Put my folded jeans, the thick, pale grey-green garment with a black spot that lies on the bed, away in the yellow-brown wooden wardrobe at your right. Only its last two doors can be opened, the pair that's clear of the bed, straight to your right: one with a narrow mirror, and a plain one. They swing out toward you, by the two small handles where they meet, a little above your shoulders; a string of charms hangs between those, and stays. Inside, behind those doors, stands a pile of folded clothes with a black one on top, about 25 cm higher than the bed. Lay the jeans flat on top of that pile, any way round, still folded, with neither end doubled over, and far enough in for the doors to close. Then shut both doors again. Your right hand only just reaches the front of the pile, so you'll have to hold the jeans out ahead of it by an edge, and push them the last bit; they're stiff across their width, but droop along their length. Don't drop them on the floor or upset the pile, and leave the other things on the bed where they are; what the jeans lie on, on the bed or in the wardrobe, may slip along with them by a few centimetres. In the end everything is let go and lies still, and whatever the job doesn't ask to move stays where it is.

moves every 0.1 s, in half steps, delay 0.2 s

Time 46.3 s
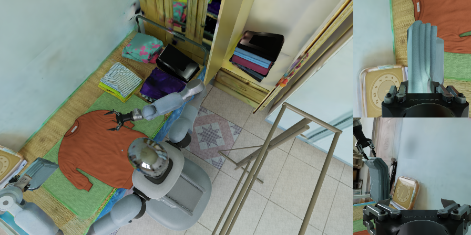C567 R382809373402500478478485596103e537780416 L290792291456582537562558447044e371778204

L544482557500518503490
L546482558500518503490e494478508
L547482560500518500490e492476509
L546482558501518502490
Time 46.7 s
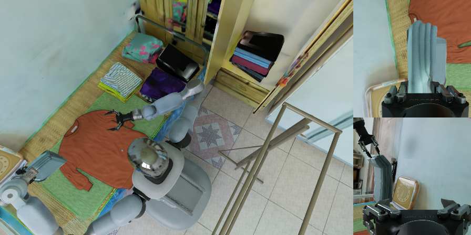C567 R382809373402500478478485596103e537780416 L299789303461582543555558440044e370775206

L546482558501518502490
L547484560501518502490
L547484560501518502490e490476516
L547484557501518502490e493470514
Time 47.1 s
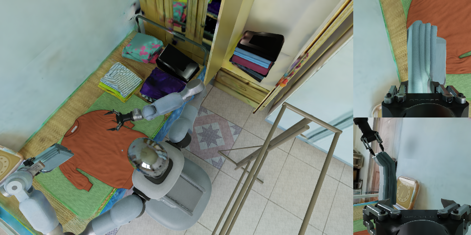C567 R382809373402500478478485596103e537780416 L308786314466581547547558434044e368772209

L544480557501518502490
L546482558501518502490
L547484560501518502490
L547486557500518500490e492470522
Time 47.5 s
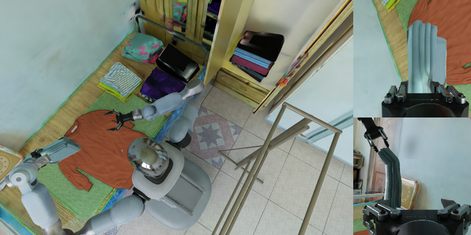C567 R382809373402500478478485596103e537780416 L318783326472581552538559429044e366768214

L549484558500518500490e492464522
L539482551501514502490
L538486546503514500490
L536492540501514502490
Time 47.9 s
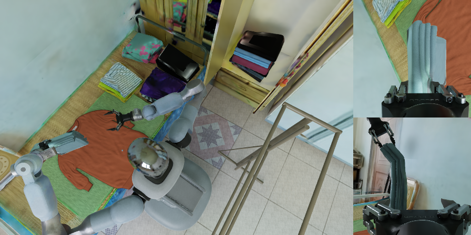C567 R382809373402500478478485596103e537780416 L327781336478581554529559424044e364764219

L532492536501510502490e499468508
L522492526503506500490e503462497
L516492516501504502490
L513496513500504500490
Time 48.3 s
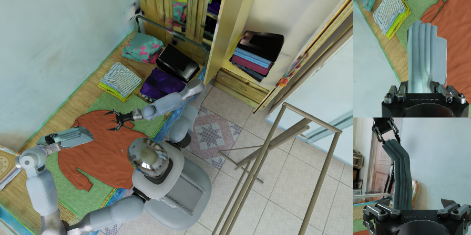C567 R382809373402500478478485596103e537780416 L334780344483581557523559423044e363761222

L516496516500506500490
L514496514e504472499
L509496511502502499490e506466492
L505494506501502502490
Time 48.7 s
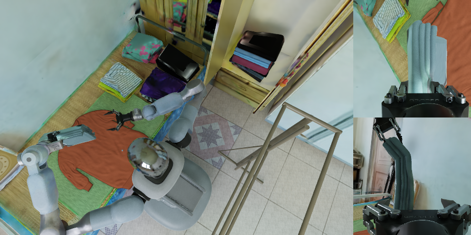C567 R382809373402500478478485596103e537780416 L337780346485581557521559422044e363757223

L505496506
L506496508500502500490
L508496509e505476496
L505496506e506478495
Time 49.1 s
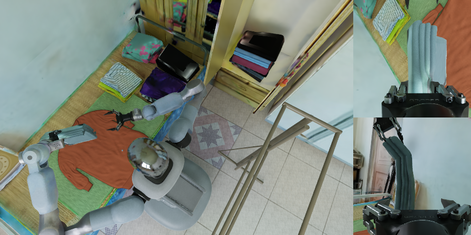C567 R382809373402500478478485596103e537780416 L338779347485581557519559421044e363753223

L498496501
L498496501
hold
L498496501
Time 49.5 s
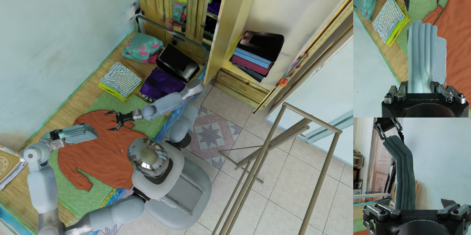C567 R382809373402500478478485596103e534781416 L339779348485581557519559421044e364751223

L498496501
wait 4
R476506486496500498494
R453514472493500498494
R444514464493500498488
R445516468493500498491
R446514472494500499490
R451512481496500498494
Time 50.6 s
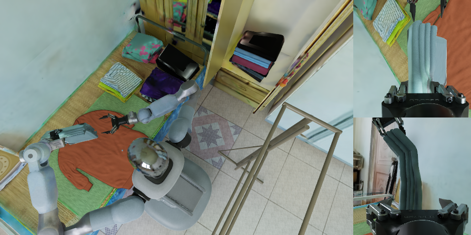C567 R371812366403500477478490597091e525787418 L339779348485581557519559421044e364751223

R470506492
R475502498
R472502497
R472500497
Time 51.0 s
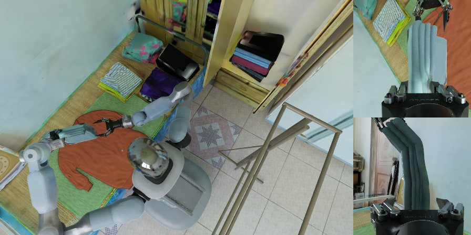C567 R364814363403500477477492597086e517792418 L339779348485581557519559421044e364751223

R483498501
R487498503500502500494
R486498502500502500494
R484498500
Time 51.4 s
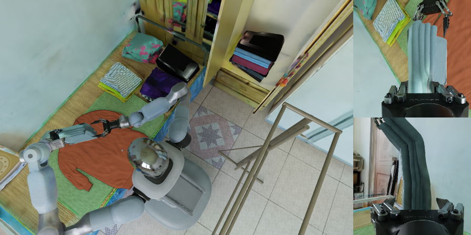C567 R360814362403500477477492597084e512793418 L339779348485581557519559421044e364751223

R484498500
R484500500
R486500502
R491500502500500500460
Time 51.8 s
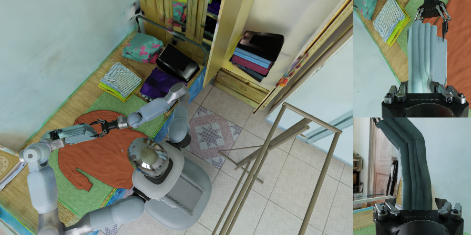C567 R357814361403500477477492597080e510794418 L339779348485581557519559421044e364751223

R495498504500500500460
R500498503500500500460
R498498501500500500460
R498498501500502500460
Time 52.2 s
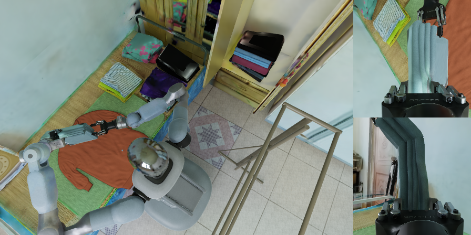C567 R356814361403500477477492597050e509795418 L339779348485581557519559421044e364751223

R498498501500502500460
R500498500500500500460
hold
hold
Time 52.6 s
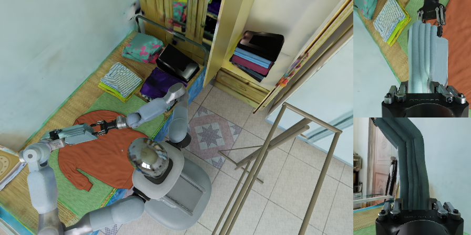C567 R356814361402500478478492597049e509795418 L339779348485581557519559421044e364751222

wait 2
R501494502504500502490 L503500495507502502490
R503488503510500502490 L505498491513502503490
R505484506517500504490 L510498481519502505490
R508480509521500506490 L515498477525502505490
R509478511525502505490 L518502469529502507490
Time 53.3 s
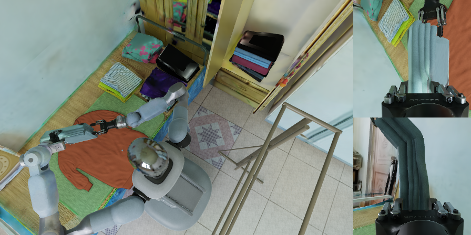C567 R356812363402500478478485596048e509793418 L339777347484575565517567427044e367755214

R509476511528502505490 L520504468533502509490
R510474512529500507490 L521508469535502507490
R510476515531502506490 L520512471535502507490
R510476515529502504490 L519516473535500507490
